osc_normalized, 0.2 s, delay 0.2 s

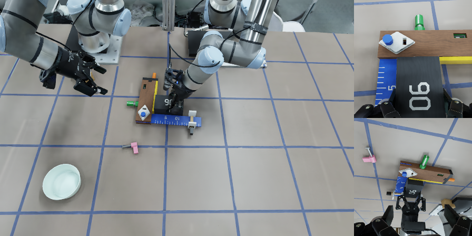R 410 -209 218, -13 65 -75, -98 -19 0, 87. L 378 8 39, -3 -42 -91, -100 6 0, 71. Camera 891 -2 803, -51 5 -86, 1 100 5

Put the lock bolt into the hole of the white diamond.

[0.000, 0.000, 0.000, 0.000, 0.000, 0.000, -0.99, 0.000, 0.000, 0.000, 0.000, 0.000, 0.000, -1.00]
